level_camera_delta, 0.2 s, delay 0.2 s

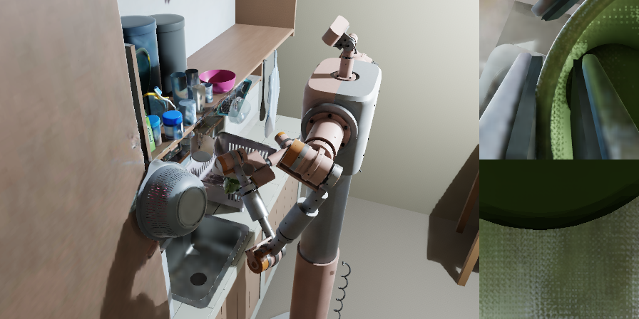R -27 1035 1346, -84 24 -48, -54 -39 75, 78. L -50 996 1333, -20 77 61, 96 27 -3, 8. Camera 1452, 0 56 83, 100 0 0

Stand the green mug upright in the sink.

R550482523500500501500 L494519488506497494492
